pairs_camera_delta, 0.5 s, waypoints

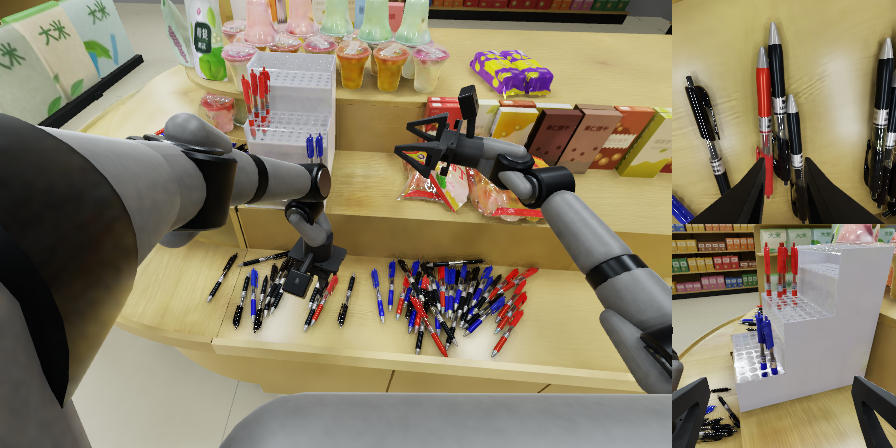R 135 -163 632, -92 -27 26, 38 -66 65, 89. L -41 124 711, -6 76 64, -93 -28 25, 24. Base. Camera 663, 0 -70 -72

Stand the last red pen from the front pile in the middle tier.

R: position x=+0 y=+0 z=+0 | L: position x=+3 y=-1 z=+1 rotation rx=+0.1 ry=+0.3 rz=-0.3 grip=+1 | base forward=+0 left=+0 turn_left=+0.0
